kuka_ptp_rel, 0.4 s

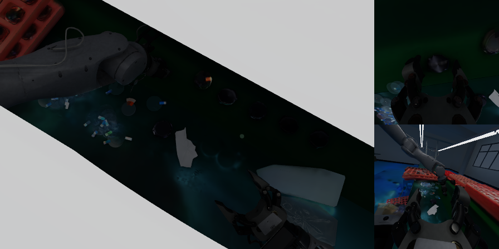R joints -67 -29 35 -92 -73 -30 -60, 324 -129 251, 21 94 26, 95 -26 17, 78. L joints 35 -64 -19 -61 23 22 -41, 541 192 14, 42 -7 -91, -16 -99 0, 70. Camera 249 -72 933, 20 11 -97, 51 -86 0

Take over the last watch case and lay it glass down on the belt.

R: GRIP(79.0)
L: PTP_REL {A1 -1.81, A2 6.01, A3 -0.64, A4 -12.30, A5 -0.17, A6 5.57, A7 -5.94}
L: GRIP(71.2)
